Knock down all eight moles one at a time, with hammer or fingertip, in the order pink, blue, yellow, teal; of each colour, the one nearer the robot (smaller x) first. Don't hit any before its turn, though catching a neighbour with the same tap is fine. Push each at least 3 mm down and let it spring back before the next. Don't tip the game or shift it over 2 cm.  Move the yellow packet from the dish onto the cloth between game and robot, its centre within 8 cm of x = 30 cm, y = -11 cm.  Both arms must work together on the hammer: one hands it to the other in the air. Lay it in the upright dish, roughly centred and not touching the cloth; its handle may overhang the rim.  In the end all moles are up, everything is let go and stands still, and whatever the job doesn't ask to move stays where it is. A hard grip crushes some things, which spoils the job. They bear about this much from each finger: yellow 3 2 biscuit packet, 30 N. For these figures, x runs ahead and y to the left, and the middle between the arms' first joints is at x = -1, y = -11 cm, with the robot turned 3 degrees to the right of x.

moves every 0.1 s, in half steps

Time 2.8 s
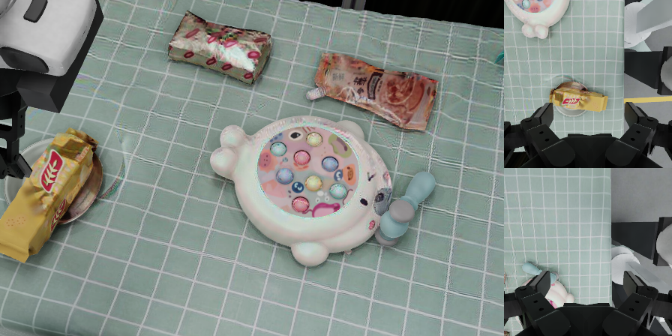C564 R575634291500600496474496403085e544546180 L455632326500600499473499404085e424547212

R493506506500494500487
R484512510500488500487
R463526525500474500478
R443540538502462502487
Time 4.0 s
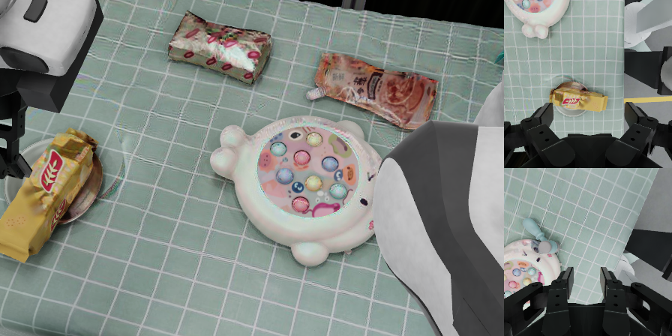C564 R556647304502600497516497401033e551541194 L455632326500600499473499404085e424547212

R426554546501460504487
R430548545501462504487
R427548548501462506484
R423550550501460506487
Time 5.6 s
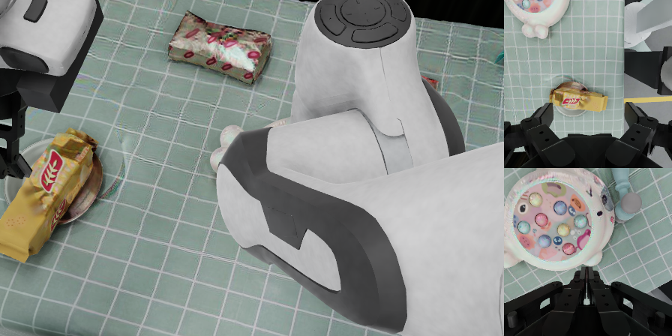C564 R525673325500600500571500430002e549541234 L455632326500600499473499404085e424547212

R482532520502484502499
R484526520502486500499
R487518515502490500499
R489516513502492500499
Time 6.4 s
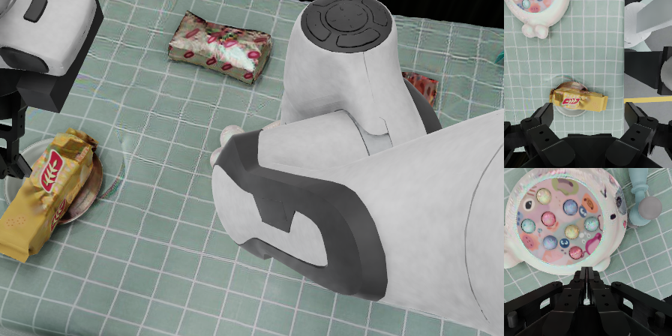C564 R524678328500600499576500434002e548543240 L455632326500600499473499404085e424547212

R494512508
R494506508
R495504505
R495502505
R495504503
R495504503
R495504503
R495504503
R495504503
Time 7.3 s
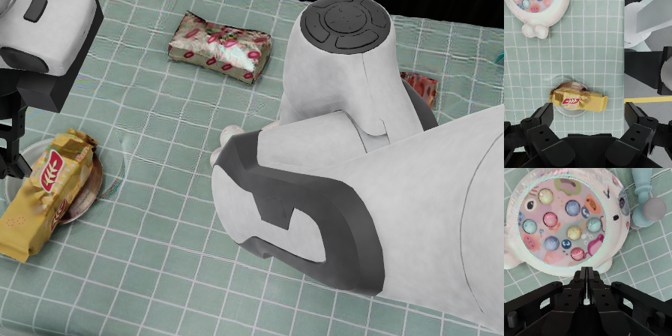C564 R523679329500600500576500435002e548543241 L455632326500600499473499404085e424547212

R497504503
R496504501
hold
hold
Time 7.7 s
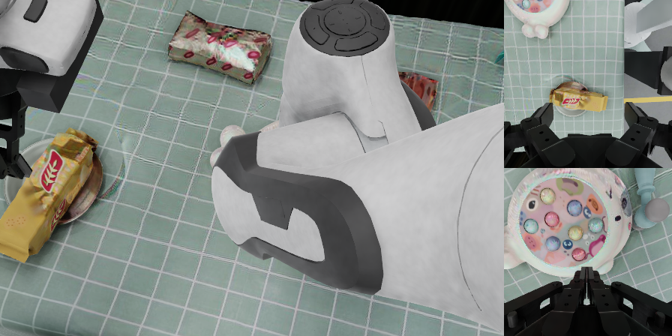C564 R523680329499600500577501436002e548544242 L455632326500600499473499404085e424547212

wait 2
R497508507
R497518513
R493538524
R492554535
R495562530
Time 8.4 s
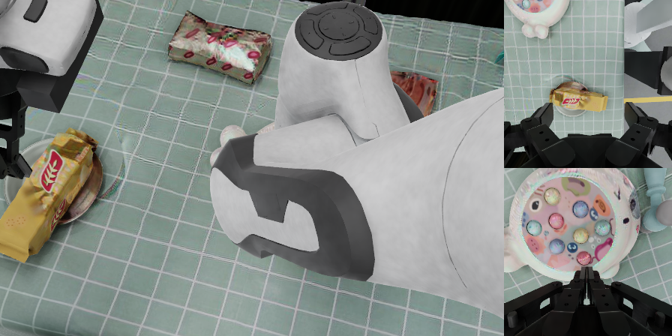C564 R522684331499600501578502437002e547545246 L455632326500600499473499404085e424547212

R497566523
R501552514
R505536511
R506522509499506496499
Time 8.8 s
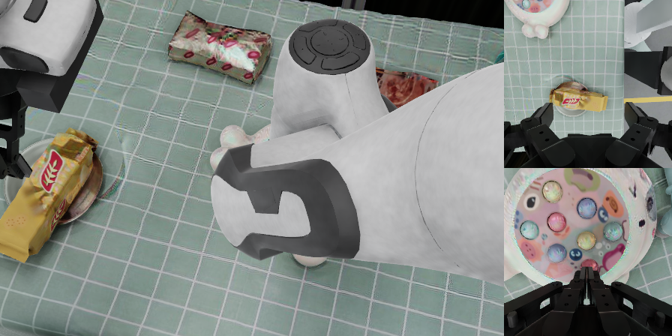C564 R521692333498600500578501438002e547549253 L455632326500600499473499404085e424547212

R508514508501506496499
R508512508502506498499
R508514506502506498499
R508520506502506498499
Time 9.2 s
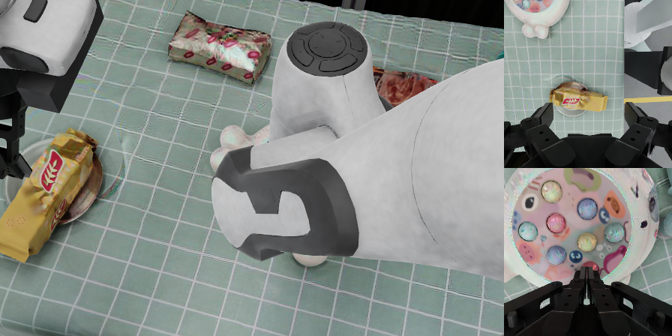C564 R521693333499600500579501438002e547550254 L455632326500600499473499404085e424547212

R508528506502506498499
R508484506502506498499
R508440506500506498499
R510428533500506498499
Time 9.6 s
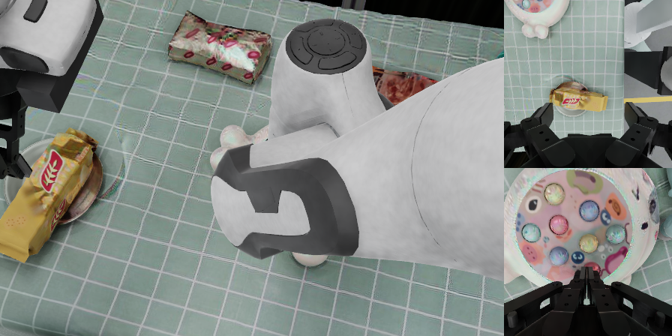C564 R520691335499600501578501438002e547549254 L455632326500600499473499404085e424547212

R512420553500506498499
R513436546498506498499
R514476552496506499499
R517512556494504499499
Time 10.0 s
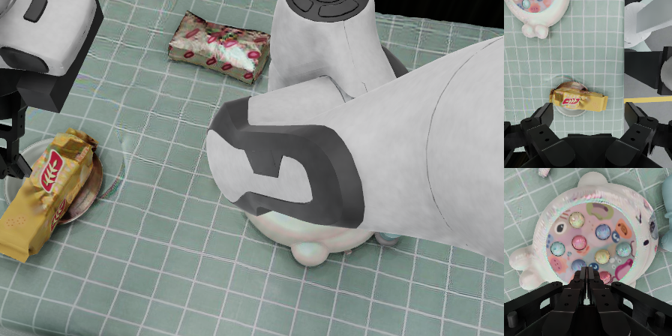C564 R521683343499600504578503437002e547549253 L455632326500600499473499404085e424547212

R516530552494504499499
R517548545491502498499
R515558540491502498499
R514548527493500497499
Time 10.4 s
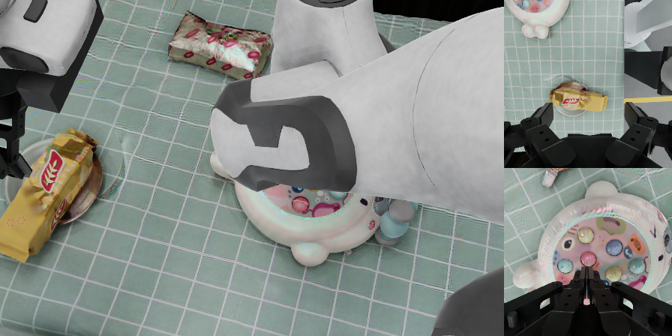C564 R521689349499600502577502436002e547553260 L455632326500600499473499404085e424547212

R514536517
R513522511
R512514509
R514512507
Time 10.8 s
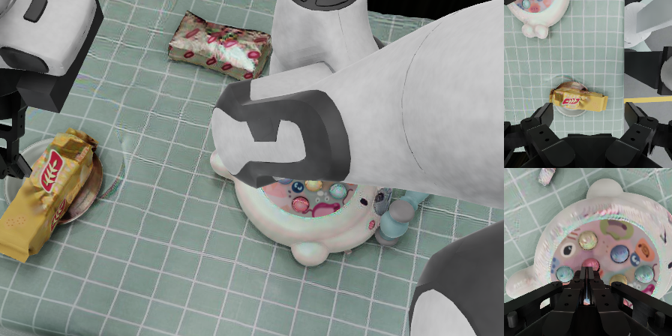C564 R521693350499600500577501436002e547556264 L455632326500600499473499404085e424547212

R514514507
R514522507
R514530507
R514488507
R514446507
R503434493
R494424475
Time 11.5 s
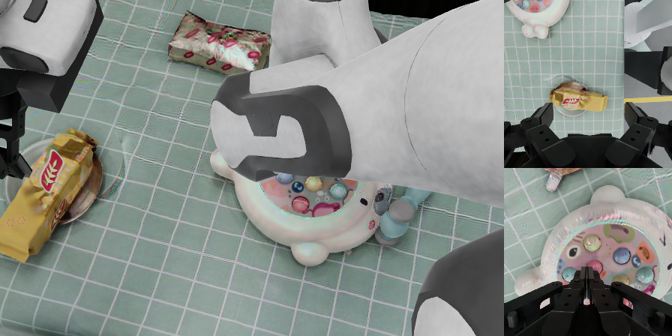C564 R521689352499600502577502437002e547555263 L455632326500600499473499404085e424547212

R485458452
R477496435
R483530434493504497499
R489548443496506499499
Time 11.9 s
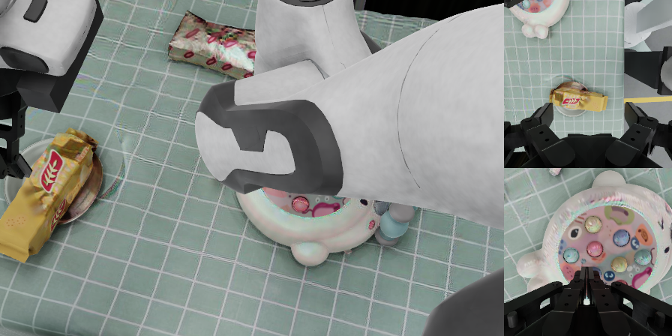C564 R517688346499600500579501438002e546553260 L455632326500600499473499404085e424547212

R498540466500508498499
R504530481500508498499
R506520490500506498499
R507516494500506498499
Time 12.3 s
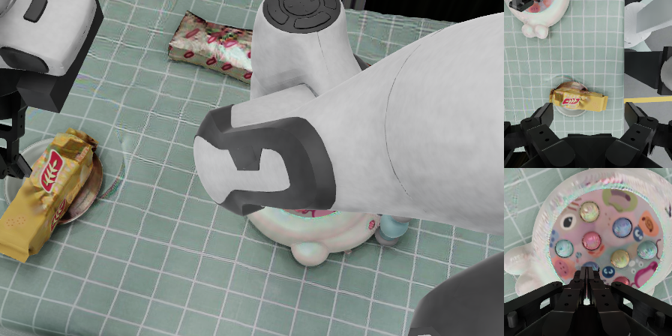C564 R516693344499600500579501438002e545554261 L455632326500600499473499404085e424547212

R507516494502506498499
R509518494502506498499
R509526494502506498499
R509534494502506498499
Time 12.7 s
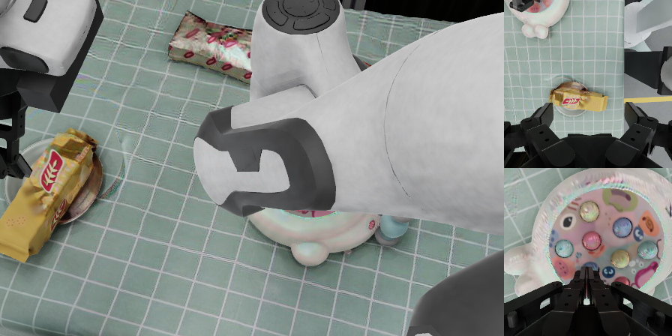C564 R516693344499600500578501438002e545554261 L455632326500600499473499404085e424547212

R509488494502506498499
R509440494500506498499
R533428503500506498499
R560418511500506498499
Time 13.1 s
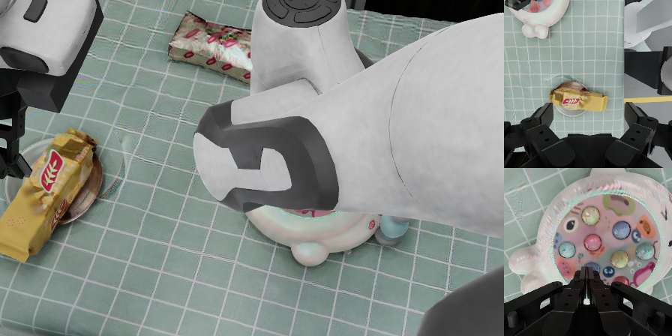C564 R517689345499600502578502438002e546553259 L455632326500600499473499404085e424547212

R559434505498506498499
R571472504
R575510503494502499499
R566524499494502499499
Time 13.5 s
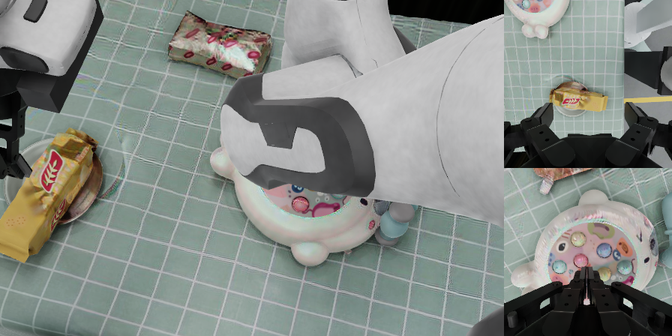C564 R526684348500600503578502437002e548551257 L455632326500600499473499404085e424547212

R555540500494502501499
R544548502
R526542504
R515534505
